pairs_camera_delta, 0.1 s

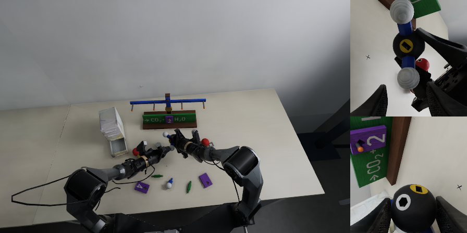R -5 128 998, -53 -15 84, 28 90 33, 49. L -48 175 942, 66 -23 72, 51 -56 -65, 43. Camera 983, -3 -56 -83

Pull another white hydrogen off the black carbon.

R: position x=+0 y=+0 z=+0 grip=-44 | L: position x=+12 y=-5 z=+9 rotation rx=+2.9 ry=+0.3 rz=-0.2 grip=+1
